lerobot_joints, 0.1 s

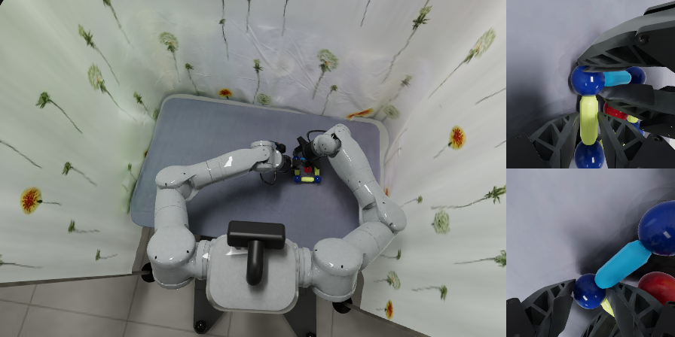R joints -47 -45 38 -84 165 14 -76, 435 -162 24, 2 36 -93, -76 -60 -25, 36. L joints 36 -72 -9 -85 -138 17 46, 394 -159 23, 13 -59 -79, 2 -80 60, 18. Camera -5 8 1216, 31 1 -95, 7 -100 1
{"right_j1.pos": -46.9, "right_j2.pos": -44.6, "right_j3.pos": 37.6, "right_j4.pos": -84.4, "right_j5.pos": 165.0, "right_j6.pos": 14.5, "right_j7.pos": -75.6, "right_grip.pos": 45, "left_j1.pos": 35.8, "left_j2.pos": -72.0, "left_j3.pos": -8.8, "left_j4.pos": -85.0, "left_j5.pos": -138.1, "left_j6.pos": 17.1, "left_j7.pos": 45.9, "left_grip.pos": 23}

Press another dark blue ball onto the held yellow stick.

{"right_j1.pos": -46.9, "right_j2.pos": -44.6, "right_j3.pos": 37.5, "right_j4.pos": -84.3, "right_j5.pos": 165.0, "right_j6.pos": 14.6, "right_j7.pos": -75.5, "right_grip.pos": 61, "left_j1.pos": 35.7, "left_j2.pos": -72.0, "left_j3.pos": -8.9, "left_j4.pos": -84.9, "left_j5.pos": -138.0, "left_j6.pos": 17.0, "left_j7.pos": 45.9, "left_grip.pos": 5}
